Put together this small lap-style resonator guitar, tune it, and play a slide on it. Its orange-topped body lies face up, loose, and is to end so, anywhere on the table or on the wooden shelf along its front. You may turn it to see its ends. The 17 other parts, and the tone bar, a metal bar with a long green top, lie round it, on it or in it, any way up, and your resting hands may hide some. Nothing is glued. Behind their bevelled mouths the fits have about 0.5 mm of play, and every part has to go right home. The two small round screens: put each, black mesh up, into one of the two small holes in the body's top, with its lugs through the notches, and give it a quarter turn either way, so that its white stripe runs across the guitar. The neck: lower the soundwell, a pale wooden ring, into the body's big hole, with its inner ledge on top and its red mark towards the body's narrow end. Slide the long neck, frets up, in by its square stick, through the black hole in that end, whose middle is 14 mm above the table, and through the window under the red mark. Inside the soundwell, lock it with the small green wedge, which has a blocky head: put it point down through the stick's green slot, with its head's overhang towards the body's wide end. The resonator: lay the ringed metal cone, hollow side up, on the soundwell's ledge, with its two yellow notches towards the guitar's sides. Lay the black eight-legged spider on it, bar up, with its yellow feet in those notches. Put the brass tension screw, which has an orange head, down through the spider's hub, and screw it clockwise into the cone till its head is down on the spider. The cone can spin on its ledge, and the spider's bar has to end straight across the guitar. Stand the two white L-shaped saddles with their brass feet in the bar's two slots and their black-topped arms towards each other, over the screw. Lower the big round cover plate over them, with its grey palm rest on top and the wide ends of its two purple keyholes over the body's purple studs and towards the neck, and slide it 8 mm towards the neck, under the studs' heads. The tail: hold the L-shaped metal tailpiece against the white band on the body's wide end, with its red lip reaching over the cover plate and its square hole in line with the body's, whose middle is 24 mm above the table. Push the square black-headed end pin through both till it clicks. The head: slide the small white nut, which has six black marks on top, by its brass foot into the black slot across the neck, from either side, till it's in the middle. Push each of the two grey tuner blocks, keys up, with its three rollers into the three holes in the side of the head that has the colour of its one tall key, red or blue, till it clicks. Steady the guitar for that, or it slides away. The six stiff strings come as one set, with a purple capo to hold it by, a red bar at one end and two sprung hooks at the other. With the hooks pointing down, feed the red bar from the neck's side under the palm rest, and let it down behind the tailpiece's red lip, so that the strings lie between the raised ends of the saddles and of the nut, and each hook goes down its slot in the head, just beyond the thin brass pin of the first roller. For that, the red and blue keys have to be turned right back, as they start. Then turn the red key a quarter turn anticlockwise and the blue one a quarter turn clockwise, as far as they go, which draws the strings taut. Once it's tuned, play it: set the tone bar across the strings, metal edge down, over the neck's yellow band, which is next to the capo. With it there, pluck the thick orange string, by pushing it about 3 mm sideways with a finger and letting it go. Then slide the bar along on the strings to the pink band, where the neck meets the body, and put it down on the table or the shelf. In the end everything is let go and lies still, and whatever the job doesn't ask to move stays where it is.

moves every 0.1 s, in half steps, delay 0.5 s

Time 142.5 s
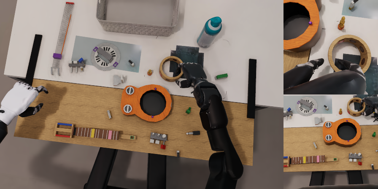C579 R535748316450587499498500600029e566705231 L414717286552585498546474585041e354669209

R494510499
R492516497
R490520497500498498500
R492518497
R494516499
R492516499
R494514499
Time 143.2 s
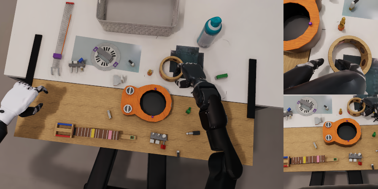C579 R534748316450586498497500600029e566705231 L414717286552585498546474585041e354669209

R494512499
R498510500
R500508500
R500504500
hold
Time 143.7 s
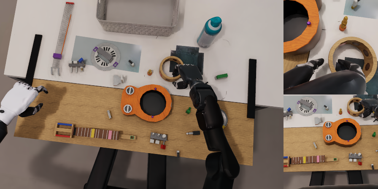C579 R532752315450587498496500600029e564707231 L414717286552585498546474585041e354669209

hold
hold
R500500500500500500474
R500500500500500500474
hold
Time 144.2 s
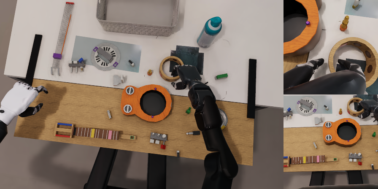C579 R531753315450587498496501600029e563707231 L414717286552585498546474585041e354669209

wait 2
R500492500
R500484500
R502464500
R502448502
R505458505
R505476505
R504492501
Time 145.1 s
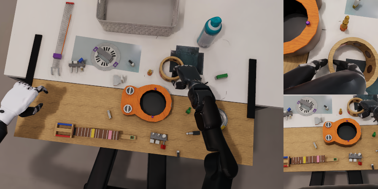C579 R531753315450587498496501600009e563707231 L414717286552585498546474585041e354669209

R502496500
R502496500
R502496500
R502496500
hold
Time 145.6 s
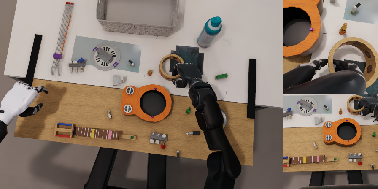C579 R531747315451587498495500600009e565705231 L414717286552585498546474585041e354669209

hold
hold
hold
R490474487506494501496
R483450476512490502496
R472448459523484503496
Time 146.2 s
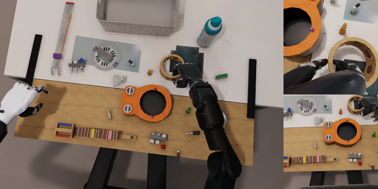C579 R531747315451587497496501600009e566705231 L414717286552585498546474585041e354669209

R471460447527482503496
R478484454518486502496
R480488454518486502496e513544458
R473480451524484501496e510550454
R470486456519486504496
R467492452519484504496
R465480448525482503496
